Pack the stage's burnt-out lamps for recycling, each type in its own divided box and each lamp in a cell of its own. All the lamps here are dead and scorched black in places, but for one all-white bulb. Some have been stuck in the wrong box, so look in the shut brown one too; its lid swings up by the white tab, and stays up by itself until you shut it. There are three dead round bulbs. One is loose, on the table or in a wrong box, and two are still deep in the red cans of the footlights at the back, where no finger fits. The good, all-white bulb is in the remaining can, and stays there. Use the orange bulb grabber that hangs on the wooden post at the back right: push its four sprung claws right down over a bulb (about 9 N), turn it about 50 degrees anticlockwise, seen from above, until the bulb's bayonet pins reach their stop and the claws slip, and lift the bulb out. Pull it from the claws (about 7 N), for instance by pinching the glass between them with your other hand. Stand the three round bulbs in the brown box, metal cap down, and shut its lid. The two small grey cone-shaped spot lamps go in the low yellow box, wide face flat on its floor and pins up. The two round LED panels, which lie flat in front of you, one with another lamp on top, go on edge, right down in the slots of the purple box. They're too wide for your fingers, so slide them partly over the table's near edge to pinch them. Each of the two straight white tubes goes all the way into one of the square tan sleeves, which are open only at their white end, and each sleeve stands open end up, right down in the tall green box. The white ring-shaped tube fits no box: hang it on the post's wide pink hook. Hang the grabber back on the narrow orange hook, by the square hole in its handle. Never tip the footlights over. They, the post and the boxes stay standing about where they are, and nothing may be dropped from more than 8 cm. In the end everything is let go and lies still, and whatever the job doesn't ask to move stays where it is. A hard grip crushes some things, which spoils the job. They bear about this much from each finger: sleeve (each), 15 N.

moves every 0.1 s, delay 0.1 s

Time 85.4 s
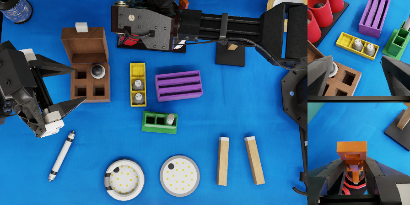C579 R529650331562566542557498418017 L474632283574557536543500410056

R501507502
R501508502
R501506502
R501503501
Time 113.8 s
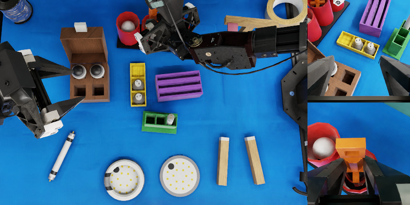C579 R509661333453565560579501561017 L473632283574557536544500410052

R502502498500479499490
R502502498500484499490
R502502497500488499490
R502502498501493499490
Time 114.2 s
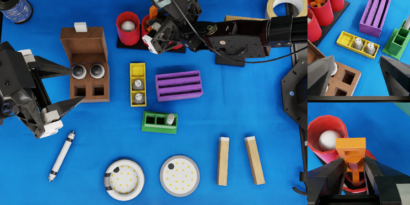C579 R509661333442565549565502576017 L473632283574557536544500410052

R502502498501496499490
R502499497
R502496498
R501492499
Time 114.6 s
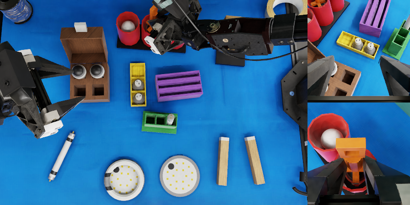C579 R509661333441565548563501577017 L473632283574557536544500410052

R500488499
R498482500500500502490
R497475501501500504490
R497477501501500503490
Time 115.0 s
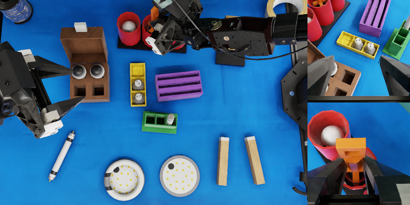C579 R510661332442567547563500578017 L473632283574557536544500410052

R498480501501500502490
R497485501
R496486501
R496486501
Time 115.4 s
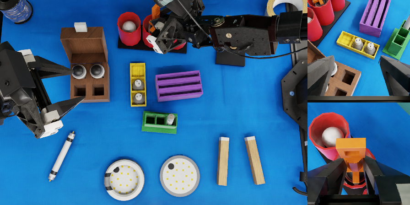C579 R510659332443567547564501577017 L473632283574557536544500410052

R496486501502499502490
R496486501502499502490
R496489501
R497492500
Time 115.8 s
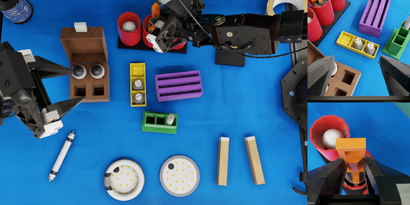C579 R510657333442566547563500577017 L473632283574557536544500410052

R498496500
hold
hold
hold
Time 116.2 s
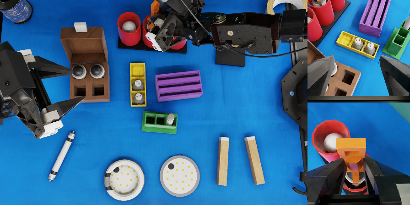C579 R510656333441566548563500578017 L473632283574557536543500410052

R499493500500500501490 L510503503
R498486500501500502490 L519507506501500498500
R497474501501501503490 L534516514501499497500
R496466501501501504490 L543523519501499497500
R496460500500501504490 L537530526502497502500
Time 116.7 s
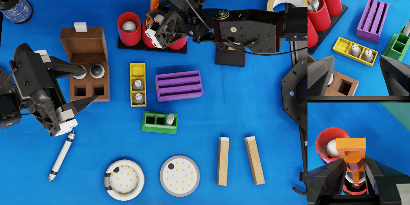C579 R509648334440563549563500577017 L483637286575555536544500410052

R497457499499501503490 L527533530502495505500
R500466499498501501490 L522526519500499503500
R502475498498500499490 L522517507497503499500
R503491497498500497490 L515507500497504498500
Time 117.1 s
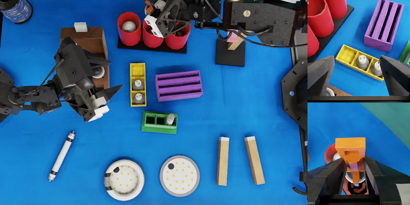C579 R509635333440563549563500578017 L492648292573558536544501410052

R504500497498501497490 L507502501
R496506485498497498490 L502498502
R489507472499492499490 L501498503
R480511447499485499490 L500497503
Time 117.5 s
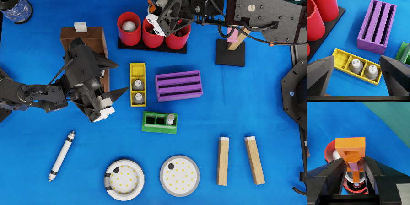C579 R509636331440565547562500579017 L493648291574557534542501409052

R475516430499480499490 L500498503
R477520425499479499490 L500499503
R483525428499481498490 L500498502
R490523445500485497490
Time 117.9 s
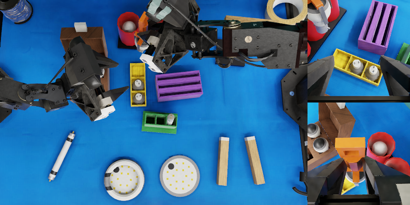C579 R501637307430563532542501591017 L494648292574557535543500410052

R494521458500489497490 L500498501
R498518477499494497490
R500516489499497497490
R502515496
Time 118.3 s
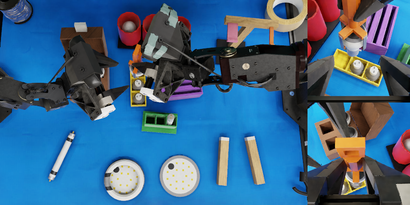C579 R499639297427563525534501594017 L494648292574557535543500410052

R502515497
R502514497
R502514497
R501511498
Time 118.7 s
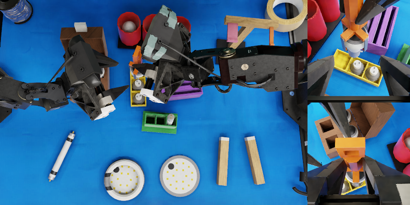C579 R500641297428565525533501594017 L494648292574557535543500410052

R500506498
R500503499
hold
hold
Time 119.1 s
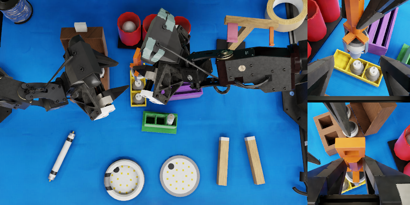C579 R500642297429565525533501594017 L494648292574557535543500410052

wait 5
L507505503501500498500
L515510506501500497500
L518515508502500497500
L517515508503500498500
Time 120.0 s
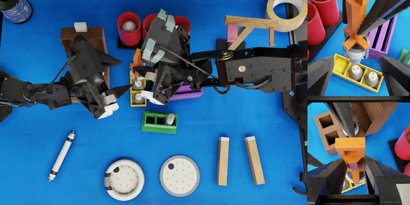C579 R500642297429566525533501594017 L497650294576554536544498410052

L515512505503501498500
L512510504
L510508504
L509507504501500499500
